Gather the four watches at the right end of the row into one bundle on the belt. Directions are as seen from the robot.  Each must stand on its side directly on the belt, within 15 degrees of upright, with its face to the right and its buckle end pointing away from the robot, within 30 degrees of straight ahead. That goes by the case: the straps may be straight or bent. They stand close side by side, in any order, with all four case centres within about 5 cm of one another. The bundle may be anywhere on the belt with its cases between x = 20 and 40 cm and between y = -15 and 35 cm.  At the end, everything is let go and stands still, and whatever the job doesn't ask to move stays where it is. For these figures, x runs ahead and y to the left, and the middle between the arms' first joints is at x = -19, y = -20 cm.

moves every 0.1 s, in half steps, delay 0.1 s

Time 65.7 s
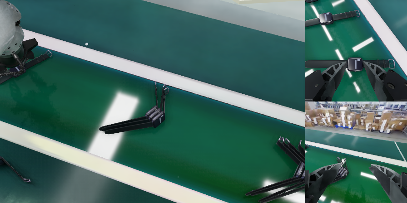C557 R604662309508556582600501490079e551659205 L401697397478594527578500563042e420604307

L503504497498500501507
L509498495497500499500
L514492492497498497500
L542492486490494491500
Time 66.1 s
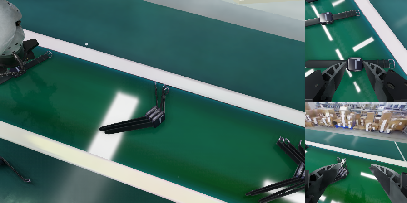C557 R604662309508556582600501490079e551659205 L402697396478594526578500563042e420604307

L563492480484490485500
L568492483485490484500
L562494483487488488500
L561494479487486488500e523516504
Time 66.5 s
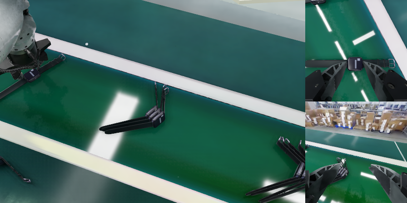C557 R604662309508556582600501490079e551659205 L414697392486598515573500568042e424604308

L571496480488486485500e522518502
L553498488492490486500
L553498487491492486500
L558496478488488485500
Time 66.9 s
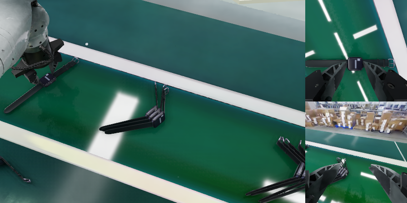C557 R604662309508556582600501490079e551659205 L425697388493600506568500573042e428607309

L569496474487486483500
L546498485492492490500
L547498484491492488500e517516500
L559498476487488483500e516518498
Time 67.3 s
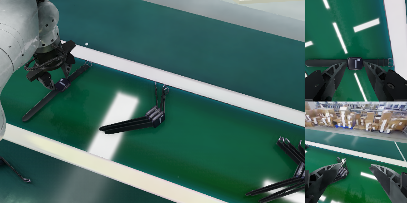C557 R604662309508556582600501490079e551659205 L436696383502600497563501578042e431608309

L579498472487484477500
L551498483491490486500
L547498482491492486500
L558500474488488481507
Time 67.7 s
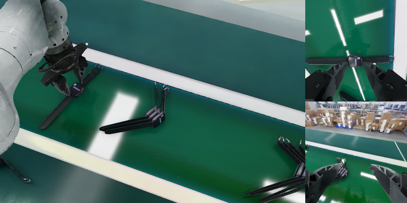C557 R604662309508556582600501490079e551659205 L448696379513599491556500583040e433610309

L562500472488490481500
L500500500500500500500
L500500500500500500507
L511498496
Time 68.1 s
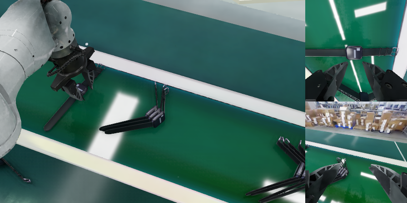C557 R604662309508556582600501490079e551659205 L454697376521597487553500585037e433611309

L511498494
L498498501500500500507
L496498501500500500518
L496498501500498500518
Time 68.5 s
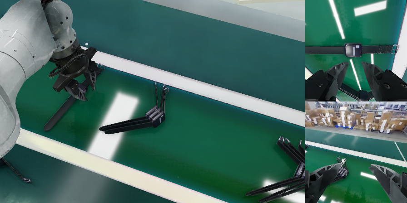C557 R604662309508556582600501490079e551659205 L456697375522597487553499585038e433612309

L500498500500498500512
hold
hold
hold
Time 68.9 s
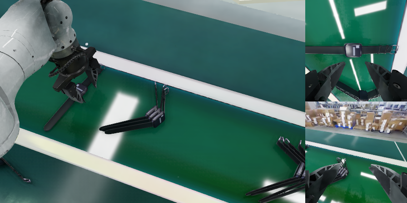C557 R604662309508556582600501490079e551659205 L456697375522597487553499585052e432611308

hold
L498484501501500504500
L498466501503500507500
L497464503502502506500
L498468505e495500498
L497484503e499506498
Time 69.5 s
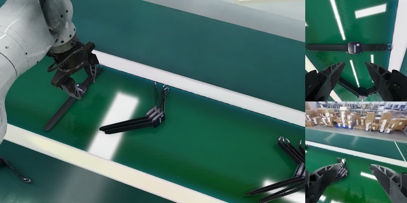C557 R604662309508556582600501490079e551659205 L454690375517598488553501585052e428610308

L511494502
L506500500
L504500500
hold
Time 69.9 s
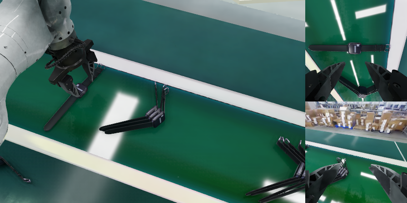C557 R604662309508556582600501490079e551659205 L455690375519597488553501585052e428611308

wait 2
L486508509505500507500
L471516515509500512500
L467518515507500512500
L472514511504500509500
L481514507503500507500
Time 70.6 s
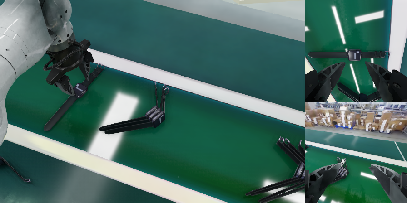C557 R604662309508556582600501490079e551659205 L450692378513599492553500585052e428611308

L488514507504500505500e505514496
L489514504504500505500e505514496
L500508500
L500506500
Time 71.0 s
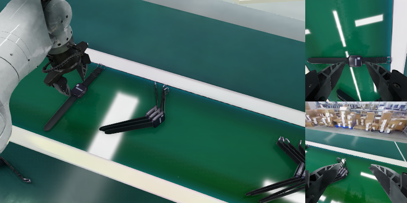C557 R604662309508556582600501490079e551659205 L448695379509599494553500585052e429613307

L498508501
L498512501
L497512499
L497512499
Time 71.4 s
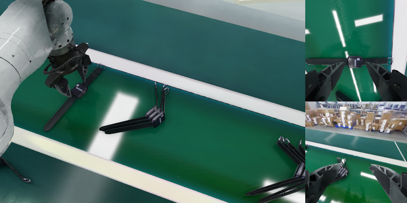C557 R604662309508556582600501490079e551659205 L448696379510599495553500585052e429613307

L497510499
L497506499
L497504499
L497504499
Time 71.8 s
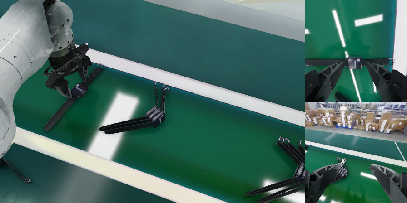C557 R604662309508556582600501490079e551659205 L448697379510599495553500585052e430613307

L497504499
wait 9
L497504499499500503495
L497504499499500503495
L497502499500500500495
L499504498500500500494
L499504498500500500494
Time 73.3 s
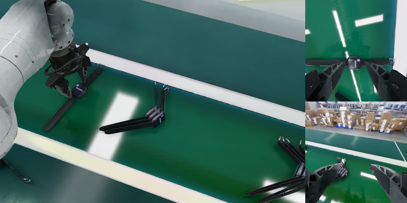C557 R604662309508556582600501490079e551659205 L448697379509599494553500585049e431613308

L500504500500500500494
L500504500500500500494
L500504500500500500494
L499504498500500500494
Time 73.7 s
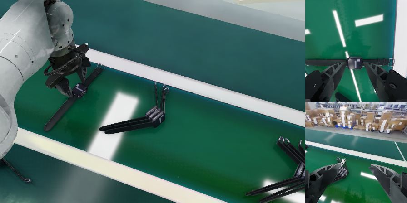C557 R604662309508556582600501490079e551659205 L448697379509599494553500585044e431613308

L499504498500500500494
L499504498500500500494
L500504500500500500495
L500504500500500500495
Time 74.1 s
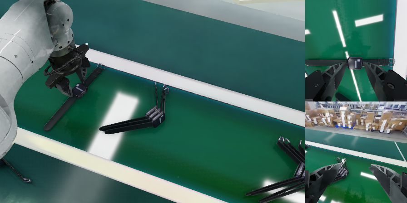C557 R604662309508556582600501490079e551659205 L448697379509599494553500585042e431613308

L505496496497498499507
L512490491496498495500
L538490481489494483500
L557494476486490473500
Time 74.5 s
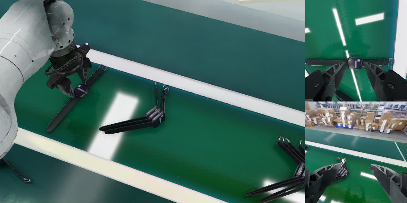C557 R604662309508556582600501490079e551659205 L451696377515598491551500586042e431613308

L539498483489492483500
L533498485492492486500
L538498481491492482500
L538500481491494482500
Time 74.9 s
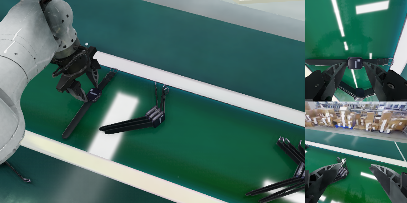C557 R604662309508556582600501490079e551659205 L459696374527595486547500588042e433614308

L521500488494496489500
L520500490495496491500e511514496
L520498490495496491500e511516496
L531496491494494485500
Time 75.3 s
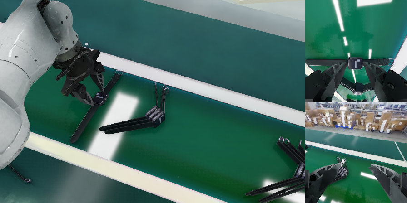C557 R604662309508556582600501490079e551659205 L464696372534592483544501590042e434616307

L519498493496496491500
L511500494496498495500
L507502495
L507504495499498498500e503508497
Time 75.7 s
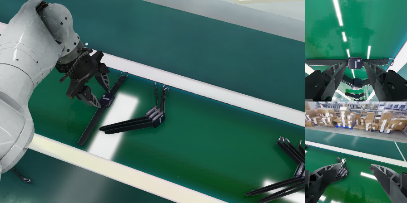C557 R604662309508556582600501490079e551659205 L467696370540590481542500591042e436617307

L507506495
L505508496e509502501
L499510498e517494506
L497510499e517492506
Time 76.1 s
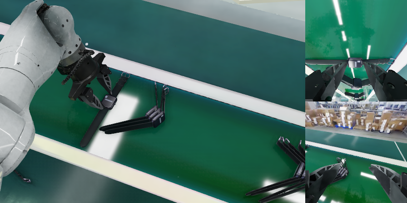C557 R604662309508556582600501490079e551659205 L469697370541589481542500591042e436619306

L497508499e515492505
L497506499e512494504
L497506499e510494505
L497506499e510492505
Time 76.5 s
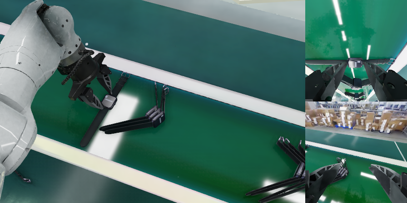C557 R604662309508556582600501490079e551659205 L469697370541589481542500591042e436619306

L497506499e510492505
L497506499e510494505
L497506499e510494505
L497506499e510494505
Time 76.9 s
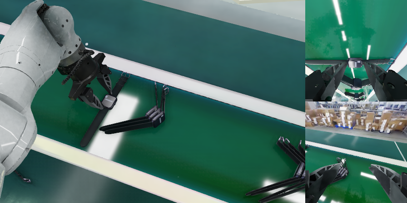C557 R604662309508556582600501490079e551659205 L469697370541589481542500591042e436619307

L497506499e510494505
L497506499e510496505
L497506499e510496503
L497506499e510494503
L497506497e508494503
L499496498503502507490e485510493
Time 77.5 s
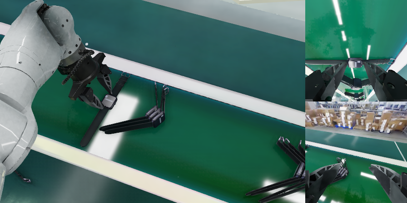C557 R604662309508556582600501490079e551659205 L469697370541589482542500591042e436619306

L500488500506502517490e472518487
L502486499512506527490
L504488499516508532490
L507494495517508534490
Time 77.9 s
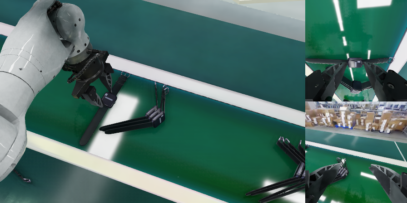C557 R604662309508556582600501490079e551659205 L469695370528595487542500591042e432622304

L507494495518508536490
L507494495518508536490e485482506
L507494495518508536490e489474511
L497494499521508539490
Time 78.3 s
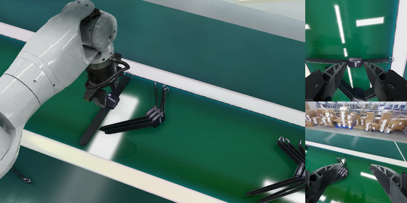C557 R604662309508556582600501490079e551659205 L470695369503600498546500589042e429622303

L506494498520508535490
L509494495517508534490
L509494496520506535490e522474518
L507494497520506535490e525464521
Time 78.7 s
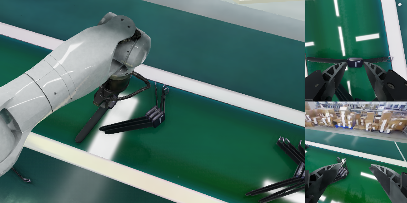C557 R604662309508556582600501490079e551659205 L470694369478597512549500587042e431619305

L504492500520508537490
L504492499522508535490
L502492499522508535490
L498494501522504536490
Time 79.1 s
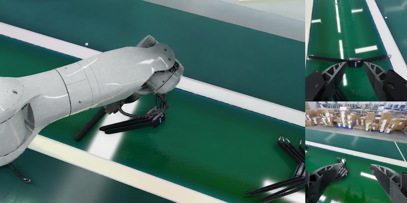C557 R604662309508556582600501490079e551659205 L472693369456586527552500585042e439613309

L499492503523502538490
L494492507523502538490
L492490507523502538490
L491490505522502536490
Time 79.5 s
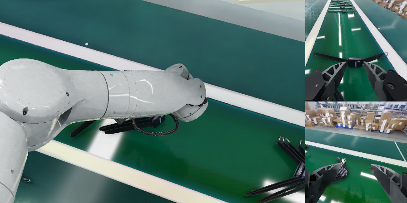C557 R604662309508556582600501490079e551659205 L472693368436565540553501585042e457606310

L495488508524502536490
L498484501518506525490
L503478492513510517490
L503476486505510509490
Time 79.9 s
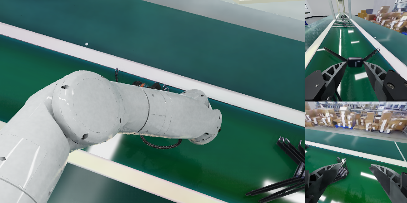C557 R604662309508556582600501490079e551659205 L473692367428549549556500583042e470605308

L509476484501512504490
L513478484500510500490
L516482485500510500490
L534478483500512500490
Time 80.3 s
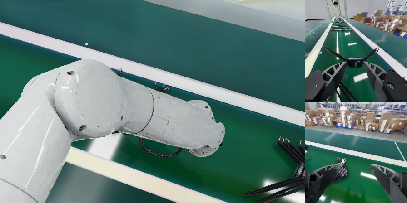C557 R604662309508556582600501490079e551659205 L475688364431546555562500578042e472599308

L555474477500514500490e536464488
L565470475500516500490e543464484
L543476488503512501490
L525486493502506499490
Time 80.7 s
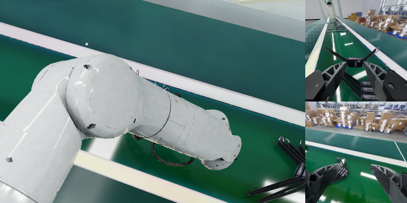C557 R604662309508556582600501490079e551659205 L485683359436547561569501572042e477593306

L521492492500504500490
L544494481
L560496473
L569496472502504499490
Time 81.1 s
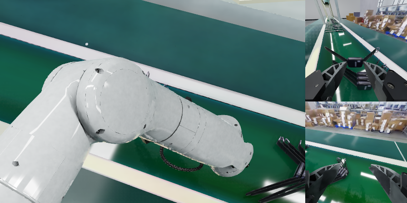C557 R604662309508556582600501490079e551659205 L495682356438547563571501570042e483592303

L542498482
L536498482
L540498481
L540504483
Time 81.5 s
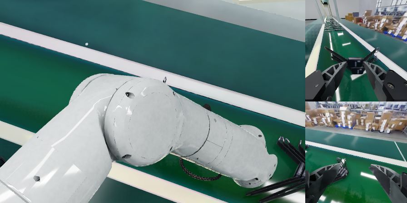C557 R604662309508556582600501490079e551659205 L503682352439547564572500569042e490593299

L525508488
L513516489498500501490
L510522488
L505526492
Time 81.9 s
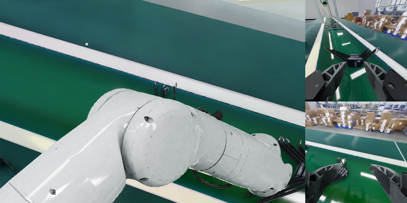C557 R604662309508556582600501490079e551659205 L508684349439547564573501569042e495596295

L503528497499500498490
L499528503
L495528504499498498490
L486522509497496499490
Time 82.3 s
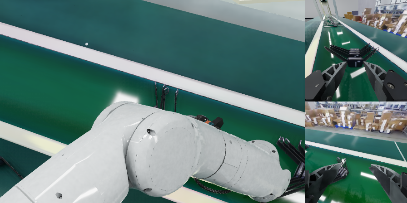C557 R604662309508556582600501490079e551659205 L509691348440548564573500569042e494602294

L483514513497496497490e475518518
L485508512e472514521
L491510499497496497490
L494508500
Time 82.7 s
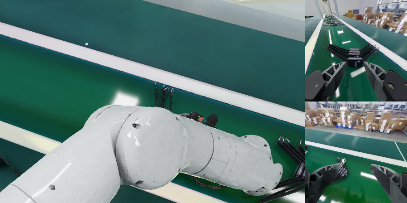C557 R604662309508556582600501490079e551659205 L507692350440550562572500570042e491604296

L491504505
L491502510
L491502510
L491502510
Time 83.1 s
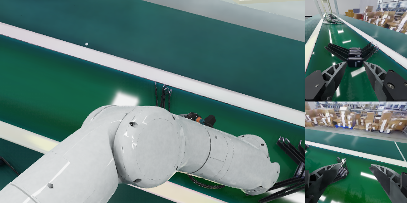C557 R604662309508556582600501490079e551659205 L505693351440550562572500570042e491605296

L492502507
L495500504
Le489504506
hold
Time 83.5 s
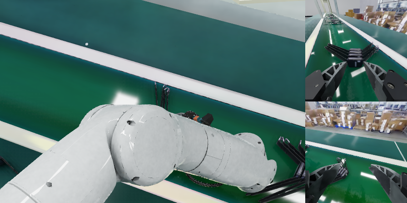C557 R604662309508556582600501490079e551659205 L504694352440550562572500570042e490605297

L497502497
hold
hold
hold
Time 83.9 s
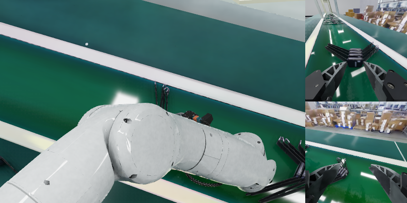C557 R604662309508556582600501490079e551659205 L504694352439550562571500570042e489606297

hold
hold
hold
hold
